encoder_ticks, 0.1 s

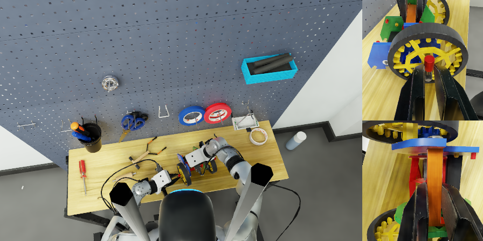R joints -68 -34 64 42 4 -12 61, 308 -64 108, -6 44 -90, 90 42 14, 13. L joints -15 30 -26 9 -10 -4 -38, 248 15 105, 39 -83 -39, -91 -40 -5, 9. Camera 6 17 1128, 43 -3 -90, -4 -100 1
1280,1666,2778,2523,2096,1916,2737,13,1882,2395,1747,2150,1940,1998,1616,9

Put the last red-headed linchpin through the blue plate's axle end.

1280,1666,2778,2523,2096,1916,2737,0,1879,2391,1745,2167,1943,1984,1616,0
